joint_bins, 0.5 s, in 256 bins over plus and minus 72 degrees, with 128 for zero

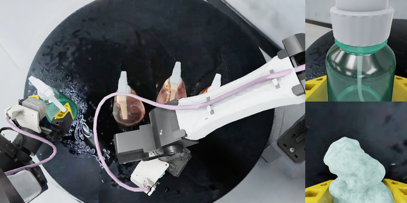R joints 61 121 84 -54 0 -43, 185 27 16, -1 -1 -100, 97 26 -1, 51. L joints -1 127 52 57 58 14, 453 163 69, 49 -86 -16, -87 -50 1, 63. Camera 92 143 721, 30 -24 -92, -63 -78 0

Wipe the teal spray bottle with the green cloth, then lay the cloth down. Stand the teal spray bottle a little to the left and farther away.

128 128 129 127 128 128 221 129 128 127 128 129 128 255
